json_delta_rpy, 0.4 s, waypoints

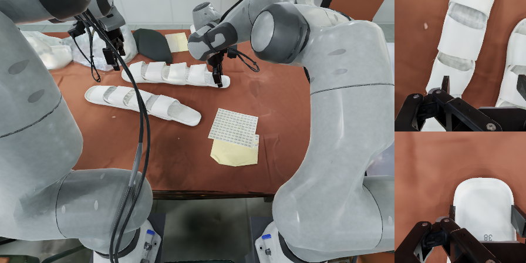R 684 -54 17, -3 -27 -96, -100 8 0, 69. L 583 344 190, 1 0 -100, 100 1 1, 87. Camera -111 12 710, 58 4 -81, 4 -100 -2

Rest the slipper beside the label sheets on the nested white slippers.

{"right": {"position": {"x": 0.4, "y": 7.6, "z": -1.4}, "rotation": {"roll": 0.4, "pitch": 0.0, "yaw": -0.1}, "grip": 0.34}, "left": {"rotation": {"roll": -0.1, "pitch": 0.0, "yaw": 0.0}, "grip": 1.00}}
